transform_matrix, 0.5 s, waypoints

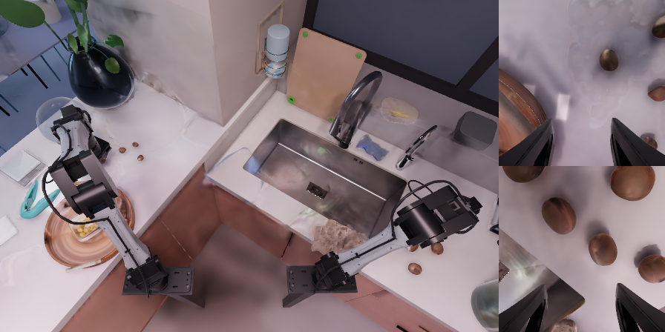R 160 -625 -35, 6 -7 -100, -98 -20 -4, 61. L 382 496 83, 7 18 -98, 92 -40 -1, 49. Camera -135 -20 968, 49 -1 -87, -1 -100 1
right matrix: 0.196 -0.979 0.059 0.160 -0.977 -0.200 -0.071 -0.625 0.082 -0.043 -0.996 -0.035; gripper: 0.061
left matrix: 0.392 0.917 0.071 0.382 0.900 -0.398 0.180 0.496 0.193 -0.006 -0.981 0.083; gripper: 0.049

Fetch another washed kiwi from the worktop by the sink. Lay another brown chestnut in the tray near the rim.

right matrix: 0.194 -0.981 -0.005 0.139 -0.981 -0.194 0.003 -0.628 -0.004 0.005 -1.000 -0.058
left matrix: 0.426 0.899 0.102 0.413 0.872 -0.438 0.221 0.508 0.243 -0.005 -0.970 0.081
